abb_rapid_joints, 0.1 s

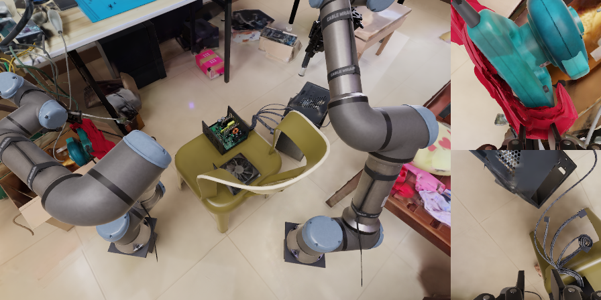R joints -77 -116 -38 -117 107 87, 636 -333 656, -6 29 -96, -98 -19 0, 30. L joints -25 -71 -116 -71 74 234, 379 604 475, 33 2 -94, -7 100 -1, 26. Camera -187 -35 1225, 52 2 -85, 5 -100 1
T_ROB_R: MoveAbsJ [-76.8,-115.9,-37.9,-117.0,107.0,86.6], vmax, fine, tool0;
T_ROB_R: g_MoveTo 30.1;
T_ROB_L: MoveAbsJ [-25.2,-71.3,-116.4,-71.3,74.2,233.6], vmax, fine, tool0;
T_ROB_L: g_MoveTo 26.1;

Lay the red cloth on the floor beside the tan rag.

T_ROB_R: g_MoveTo 30.4;
T_ROB_L: g_MoveTo 0.3;
